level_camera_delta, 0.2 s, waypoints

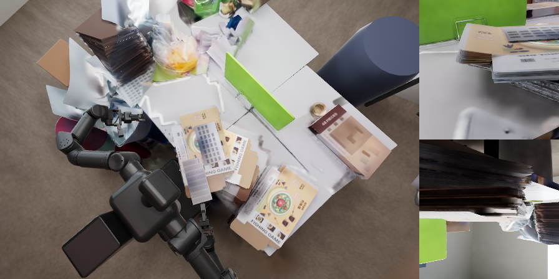R -44 1379 -169, -11 5 99, 0 -100 5, 37. L -440 1304 402, 89 43 13, -42 90 -6, 35. Camera 1484, 0 98 19, 100 0 0

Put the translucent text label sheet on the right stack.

R498498527502501500489 L500500500500500500501
